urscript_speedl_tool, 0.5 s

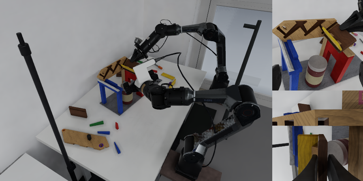R -14 543 936, -69 61 -40, 40 78 48, 10. L -4 480 675, -37 29 88, 88 -20 43, 88. Camera 775, 0 63 78, 100 0 0

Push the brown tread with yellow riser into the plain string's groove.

speedl(in_tool([0.009, 0.001, 0.005, 0.00, 0.00, 0.00]), a=5) # right
rq_move(255) # right
speedl(in_tool([0.000, 0.000, 0.000, 0.01, 0.00, 0.00]), a=5) # left
rq_move(0) # left
